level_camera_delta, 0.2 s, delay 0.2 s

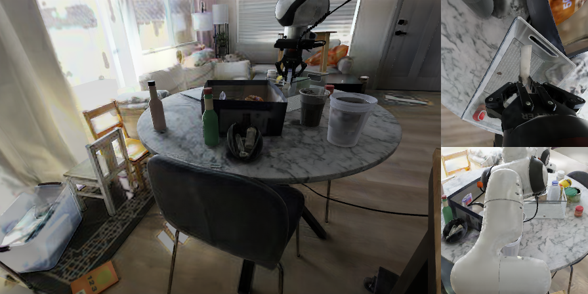R 290 235 977, -4 100 -2, -91 -3 42, 21. Camera 332, -2 49 87, 100 4 0

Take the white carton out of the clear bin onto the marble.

R506417491508493492499
